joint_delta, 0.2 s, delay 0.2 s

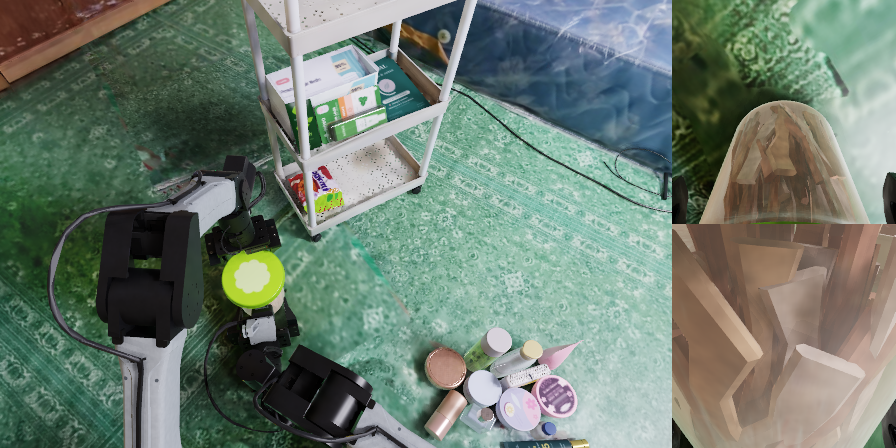R joints 60 181 97 71 48 9, 383 187 30, 97 21 -15, 21 -98 1, 98. L joints -3 141 102 -49 -1 -22, 461 210 133, 3 1 -100, 33 -94 0, 95. Camera 56 13 907, 53 1 -85, 2 -100 0

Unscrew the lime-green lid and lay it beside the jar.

R500504506495532502487 L517486458517522303485
